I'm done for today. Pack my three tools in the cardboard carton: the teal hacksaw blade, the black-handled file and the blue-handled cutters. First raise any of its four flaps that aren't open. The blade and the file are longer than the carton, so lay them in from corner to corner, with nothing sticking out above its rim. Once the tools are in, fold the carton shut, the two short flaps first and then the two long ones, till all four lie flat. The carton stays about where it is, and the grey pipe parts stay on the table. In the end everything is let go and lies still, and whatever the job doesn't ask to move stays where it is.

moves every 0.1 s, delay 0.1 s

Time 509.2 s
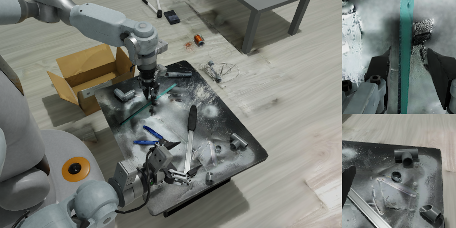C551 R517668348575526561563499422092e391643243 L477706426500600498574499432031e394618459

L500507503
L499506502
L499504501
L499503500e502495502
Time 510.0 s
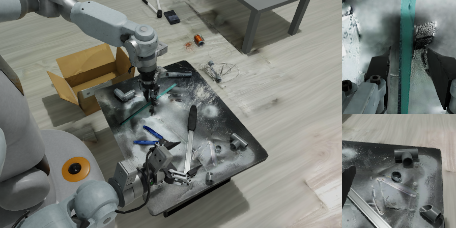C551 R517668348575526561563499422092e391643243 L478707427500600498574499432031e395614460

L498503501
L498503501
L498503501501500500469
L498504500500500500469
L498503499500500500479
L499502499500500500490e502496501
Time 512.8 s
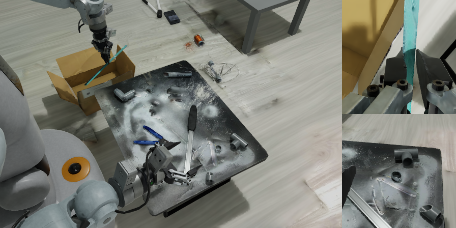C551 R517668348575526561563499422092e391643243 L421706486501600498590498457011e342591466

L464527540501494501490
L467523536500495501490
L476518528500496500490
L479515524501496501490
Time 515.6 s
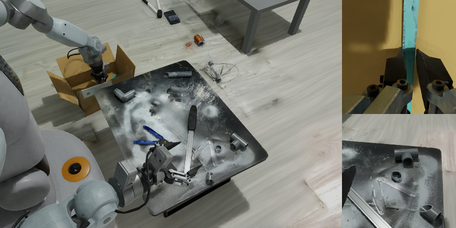C551 R517668348575526561563499422092e391643243 L404770505500600499594499465011e368625459

hold
L499500500500500500526
L500500500500500500526
L500500500500500500522
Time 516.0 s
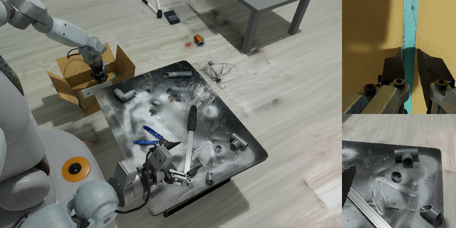C551 R517668348575526561563499422092e391643243 L404770505500600499594499465028e368625459

L500500500500500500508
hold
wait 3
L500484500
L500468500
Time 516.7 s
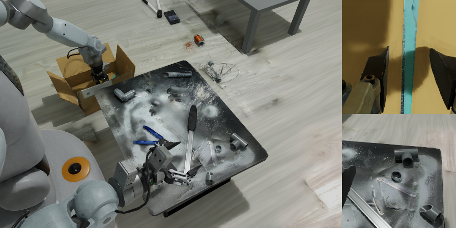C551 R517668348575526561563499422092e391643243 L403767505499600499594500465035e364620461

L504453501
L507448496
L511441493
L511436492499500498500
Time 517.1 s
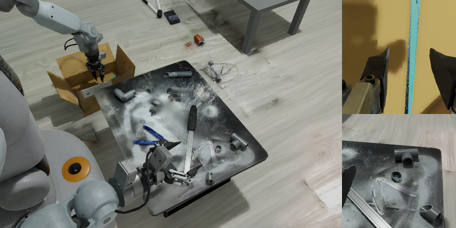C551 R517668348575526561563499422092e391643243 L402748505499600499594501465035e353608465

L520437482
L527440474499500498500
L540450462499499497500
L545458457500498497500
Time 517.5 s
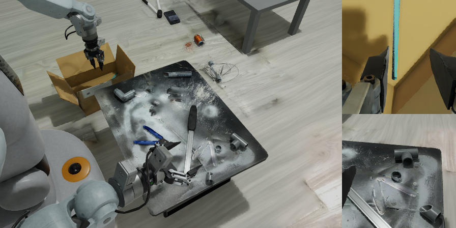C551 R517668348575526561563499422092e391643243 L413722495500600499595499469035e345596466

L547465450
L547466450499499497500
L548468451499499497500
L547468452500499498500
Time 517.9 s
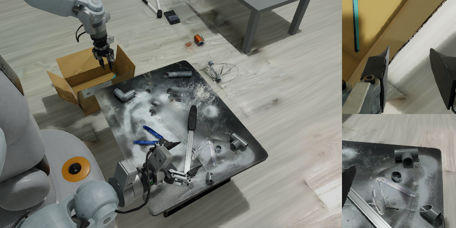C551 R517668348575526561563499422092e391643243 L430710477502600499596498472035e348596467

L549470450500498498500
L548472449499498497500e526521500
L548476449e530526498
L547481449499498498500
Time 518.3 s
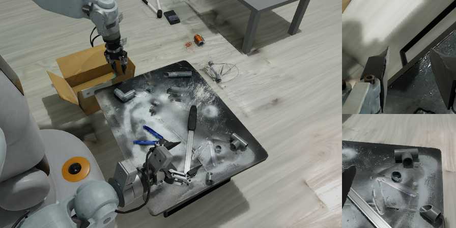C551 R517668348575526561563499422092e391643243 L448700459504600499597496475035e359602467

L548485448499497498500
L549487449500498498500
L549492449500498498500
L548496450499497498500
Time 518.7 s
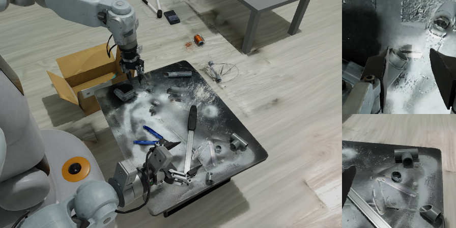C551 R517668348575526561563499422092e391643243 L468695438507600498597493479035e378610465

L546499451499497499500e553522480
L547499452500497499500e554520476
L548500450499497499500
L548500451500497499500
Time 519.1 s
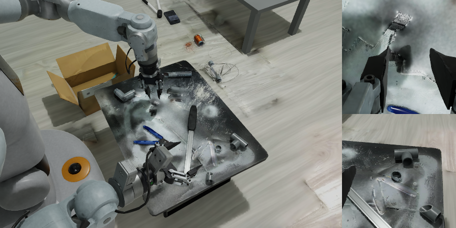C551 R517668348575526561563499422092e391643243 L491695415509600498598491483035e403618454

L547502452500497499500
L546504452500497499500
L541505460500496499500
L536504465500497499500
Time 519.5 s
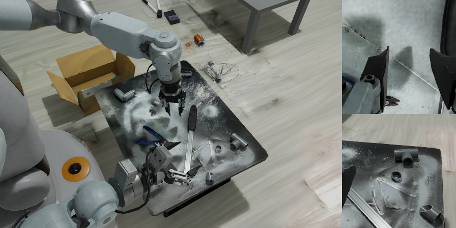C551 R517668348575526561563499422092e391643243 L507696397511599497598489486035e420620443

L528504475
L522503479500498500500
L512502491e513494490
L504501499e505494499
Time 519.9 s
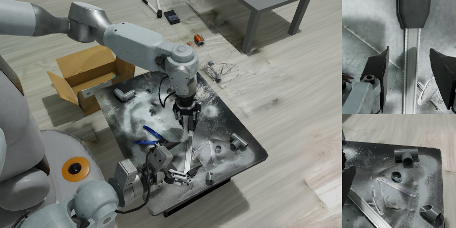C551 R517668348575526561563499422092e391643243 L516697388511599497599489488035e429620434

L501500503
hold
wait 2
L502507498
L503514496
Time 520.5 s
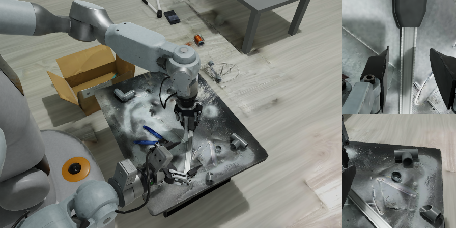C551 R517668348575526561563499422092e391643243 L517699388512599498599488489035e430620433

L502518494
L501517495
L501514497
L500512498
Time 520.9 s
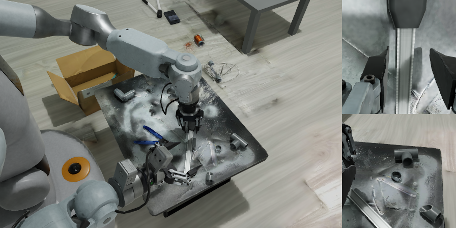C551 R517668348575526561563499422092e391643243 L518704387511599498599489489035e431622431

L500507499
L499503499
hold
hold
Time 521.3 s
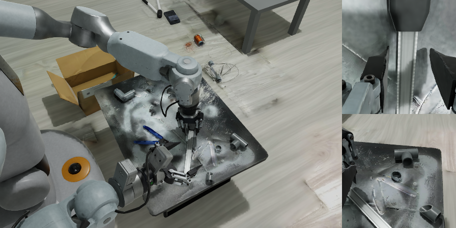C551 R517668348575526561563499422092e391643243 L518706387511599498599489489035e431622430

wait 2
L500502499500500500464
L500503499500500500464
L500503499500500500474
L500502500500500501484
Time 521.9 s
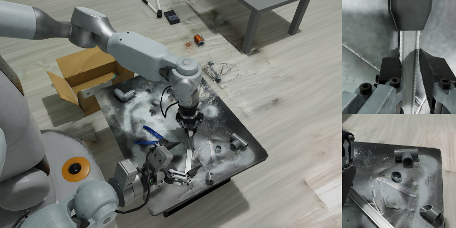C551 R517668348575526561563499422092e391643243 L518706386511599498599489489016e431623430

L499502500500500501484
L499502501500499500484
L499502501
L498502501
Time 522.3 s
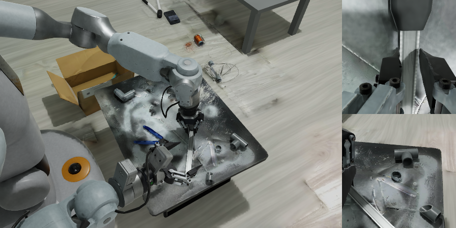C551 R517668348575526561563499422092e391643243 L518706386511599498599488489016e431622430

L498502500
L499502500
L497486503
L495471506
L484465522500501499490
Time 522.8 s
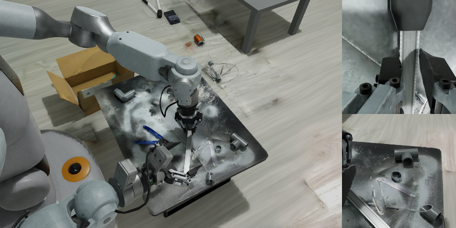C551 R517668348575526561563499422092e391643243 L516702388510600498599490489016e428621434

L472468536499503499490
L460481548500503499490
L458487548500503498490
L454493547499504499490
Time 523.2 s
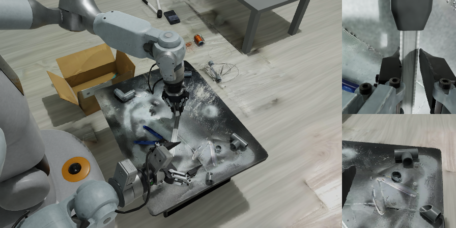C551 R517668348575526561563499422092e391643243 L498695409510599498598490485016e410617450

L455495548499504499490
L456495549500503499490
L455495549500503499490
L455496549500503499490
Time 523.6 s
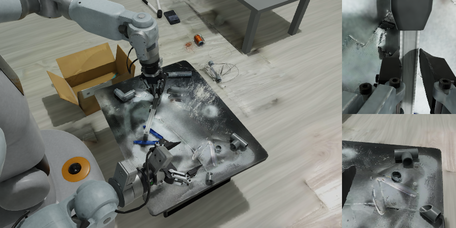C551 R517668348575526561563499422092e391643243 L478694430510599497598490481016e386613462

L456497551500503499490
L456497551500503499490e442488510
L456497552500502500490e443487506
L456497551500502499490
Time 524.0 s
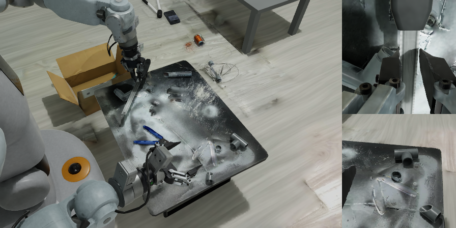C551 R517668348575526561563499422092e391643243 L460694448510599496597490477016e365607466

L456497552500502499490
L455502553500502500490
L456505553500502500490
L455511554501502500490
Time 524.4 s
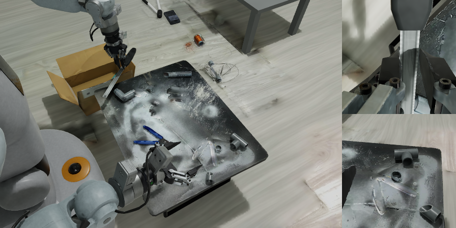C551 R517668348575526561563499422092e391643243 L439696471510599495595489471016e345598466

L456516554501502499490e470487493
L455523552e477492493
L456525552500501500490
L462525547
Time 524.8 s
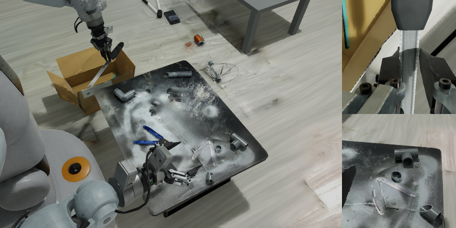C551 R517668348575526561563499422092e391643243 L421705491511599495594488468016e337594464

L464526543501500501490
L474520531
L482514522
L488511516500501499490
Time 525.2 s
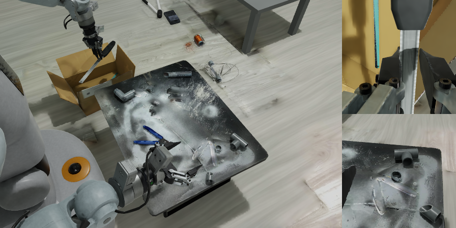C551 R517668348575526561563499422092e391643243 L411714501511599495594488467016e336592464

L487511517
L485510519
L486510520
L492505513e513490505
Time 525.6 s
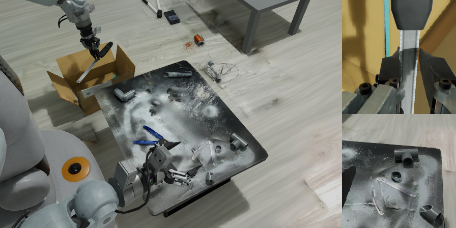C551 R517668348575526561563499422092e391643243 L406718506511599495593488466016e339589465

L498500506e507494503
L503498502
L504498501
L504498502
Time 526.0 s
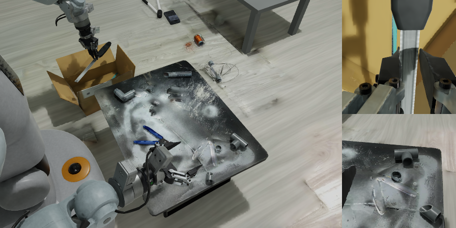C551 R517668348575526561563499422092e391643243 L404719508510599495593489466016e341587466

L504498502
L503499501
hold
hold
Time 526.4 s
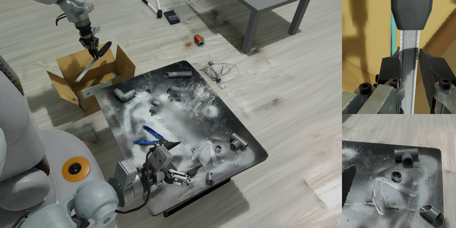C551 R517668348575526561563499422092e391643243 L405718508510599495593488466016e343588467

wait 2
L500515499500502500490
L499530497500503500490
L493546495500503502490
L492552499
L493555500
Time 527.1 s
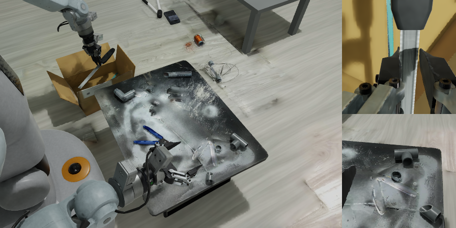C551 R517668348575526561563499422092e391643243 L407737506512599494592487463016e352596467

L492555502
L492553504
L493551506
L494544508501498501490
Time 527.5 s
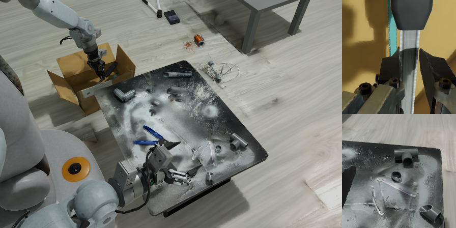C551 R517668348575526561563499422092e391643243 L407758506512599494592487463016e364610465

L494538509501497501490
L493527508
L493519506
L494509505
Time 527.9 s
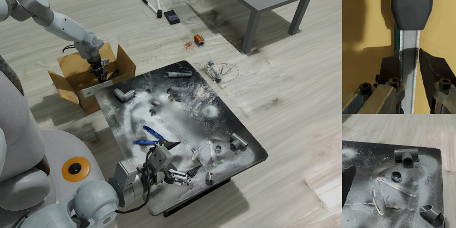C551 R517668348575526561563499422092e391643243 L407768507512599495593487465016e371620462

L495503503
L496500501
L497500499
L497501499
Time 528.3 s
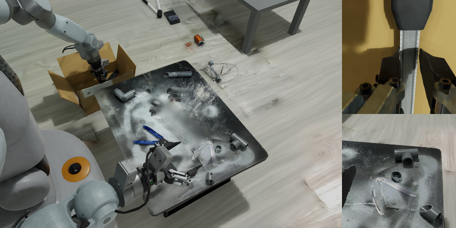C551 R517668348575526561563499422092e391643243 L406769508511599495593488465016e373622461

L498501500
hold
hold
hold
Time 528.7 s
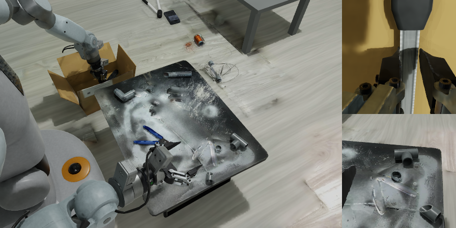C551 R517668348575526561563499422092e391643243 L406769508511599495593488465016e373622460

L499500499500501500516
L500500499500501500516
L500500500500500500514
L500500501500500500506
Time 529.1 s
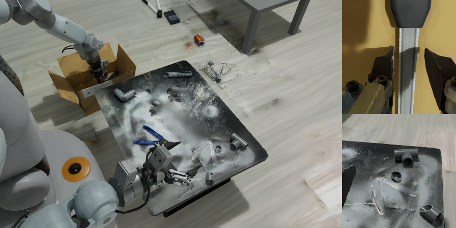C551 R517668348575526561563499422092e391643243 L406769508511599495593488464030e373622460

hold
hold
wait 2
L500485500
L500469500
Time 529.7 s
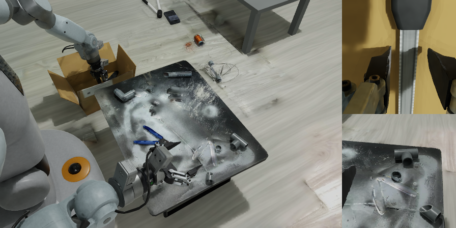C551 R517668348575526561563499422092e391643243 L405765508510599495593489464031e369616463

L502455501
L505451495
L509445491
L510440490499501499500
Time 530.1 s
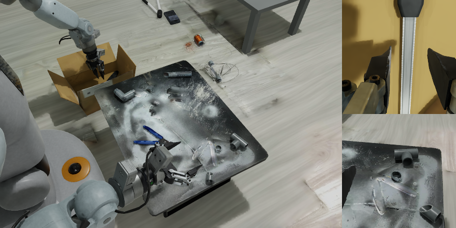C551 R517668348575526561563499422092e391643243 L403744509509600496593490464031e356600467

L515440481500504499500
L520443474500506498500
L526452459500510498500
L530459451501513499500
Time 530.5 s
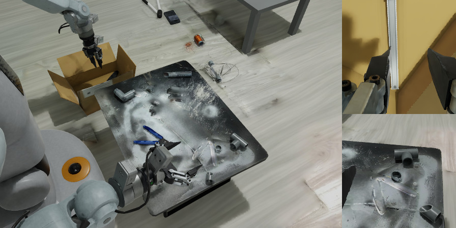C551 R517668348575526561563499422092e391643243 L408725501508600496590491458031e345589467

L534464442501515499500
L536464440501516499500
L535465439501517499500
L536465439501516499500
